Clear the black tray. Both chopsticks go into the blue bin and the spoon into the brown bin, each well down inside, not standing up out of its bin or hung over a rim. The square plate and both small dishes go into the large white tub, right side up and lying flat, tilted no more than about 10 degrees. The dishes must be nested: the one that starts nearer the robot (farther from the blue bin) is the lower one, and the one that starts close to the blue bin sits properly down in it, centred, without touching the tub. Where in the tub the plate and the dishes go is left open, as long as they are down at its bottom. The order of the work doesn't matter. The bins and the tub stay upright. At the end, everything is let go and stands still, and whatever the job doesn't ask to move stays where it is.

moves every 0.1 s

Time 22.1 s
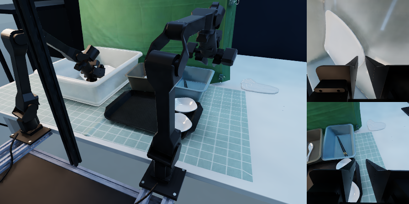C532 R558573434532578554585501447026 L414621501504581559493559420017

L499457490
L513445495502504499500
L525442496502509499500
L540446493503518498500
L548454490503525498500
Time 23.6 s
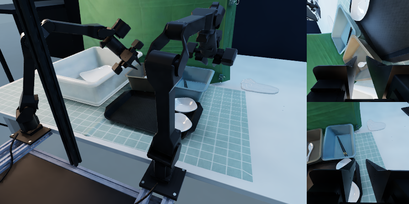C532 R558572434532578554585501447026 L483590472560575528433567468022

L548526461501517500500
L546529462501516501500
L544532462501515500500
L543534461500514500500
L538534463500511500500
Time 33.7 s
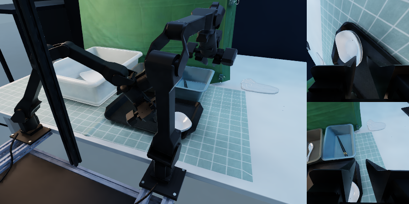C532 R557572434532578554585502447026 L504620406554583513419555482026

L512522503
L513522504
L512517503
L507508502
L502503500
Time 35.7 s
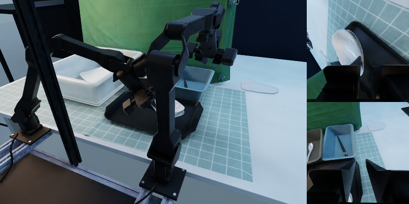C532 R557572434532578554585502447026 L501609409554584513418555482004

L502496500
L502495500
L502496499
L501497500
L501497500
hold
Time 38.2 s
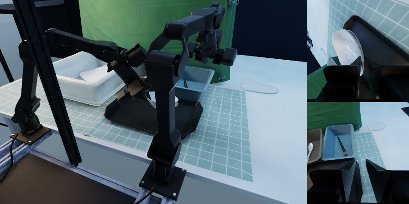C532 R557572434532578554585501447026 L493601417552584513417554482004

L456465538499490504496
L455466540497479504496
L452468541496471504496
L452469540496469503496
L450472541496467502496
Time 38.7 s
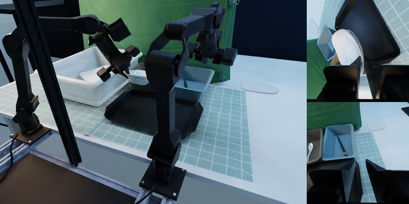C532 R557572434532578554585501447026 L470584437538588527428547449004

L449476542496465502496
L446482543496464502496
L445484543497463501496
L445490542497462500496
L444495542497461500496
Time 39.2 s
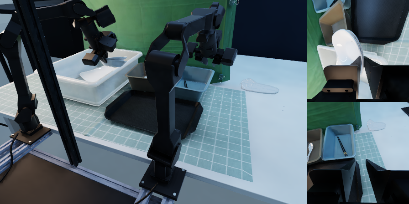C532 R557572434532578554585501447026 L443575458514591539473542413004

L444504541497460500496
L445509541497460500496
L446518539497461500496
L447523538497461499496
L449532535498461499496
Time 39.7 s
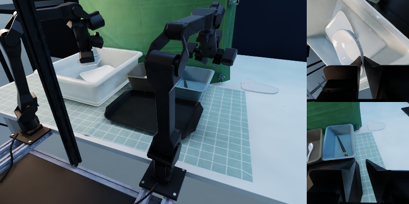C532 R557572434532578554585501447026 L415583477487593536536538415004

L452538533498462499496
L456545530498464500496
L459549527498464500496
L466551522498466500496
L472551518498467499496
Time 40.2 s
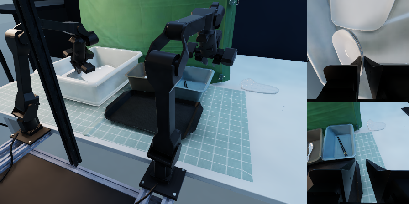C532 R557572434532578554585501447026 L395606490469593519579536451004

L484543510498478499496
L493536504499489500496
L499527501499497500496
L500523501
L500519501
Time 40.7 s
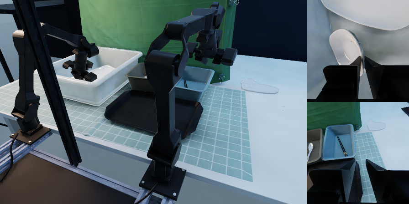C532 R557572434532578554585501447026 L392620491467594514586535463005

L499519500
L498512499499500501495
L498506499500499501494
L499503498499499500494
L500503498
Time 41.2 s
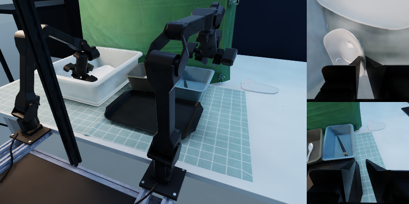C532 R557572434532578554585501447026 L392624492467593514586536464007

L499503498
L499503499
L499502499
L499503498
L500503498
L500502498
L499503498499500500517
L499503498499500500517
L499502498499500500515
hold
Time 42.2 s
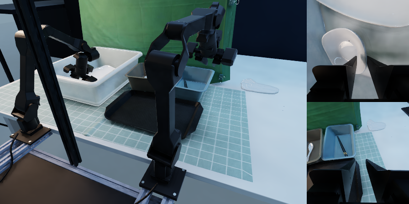C532 R557572434532578554585502447026 L392625491467594512586535463022

L503489499
L507479497
L508472497501500499500
L507471498502500498500
L504463501507500492500
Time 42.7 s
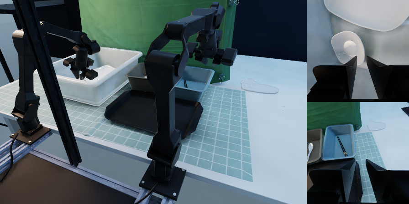C532 R557572434532578554585501447026 L394614490469594515587534464022

L500455504512499487500
L497447507516498483500
L497444508517499482500
L498452507514500484500
L499463505511500487500
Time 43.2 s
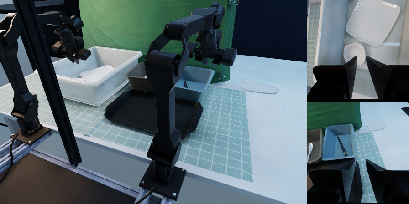C532 R557572434532578554585501447026 L394589494494592538595517473022

L499481502506500494500
L500494501
L501500500
hold
hold
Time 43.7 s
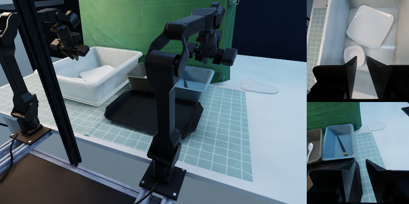C532 R557572434532578554585501447026 L394586494498591541595514474022

hold
hold
hold
hold
hold
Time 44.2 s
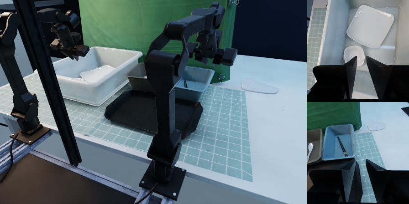C532 R557573434532578554585501447026 L394586494498591541595514474022

hold
hold
hold
hold
hold
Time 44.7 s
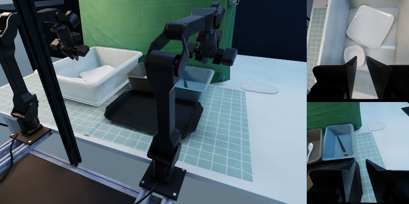C532 R557573434532578554585501447026 L394586494498591541595514474022

done
